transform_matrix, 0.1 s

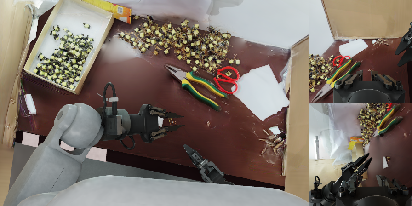R 189 -99 120, 68 68 -28, -18 -21 -96, 48. L 266 -78 92, 19 -82 -55, -98 -13 -15, 21. Camera 117 -20 1079, 19 1 -98, 7 -100 0
right matrix: 0.713 -0.177 0.678 0.189 -0.701 -0.213 0.681 -0.099 0.023 -0.961 -0.276 0.120; gripper: 0.048
left matrix: -0.056 -0.980 0.192 0.266 -0.564 -0.127 -0.816 -0.078 0.824 -0.154 -0.545 0.092; gripper: 0.021

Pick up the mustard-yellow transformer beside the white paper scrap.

left matrix: -0.351 -0.935 0.049 0.264 -0.635 0.199 -0.747 -0.082 0.688 -0.293 -0.663 0.075
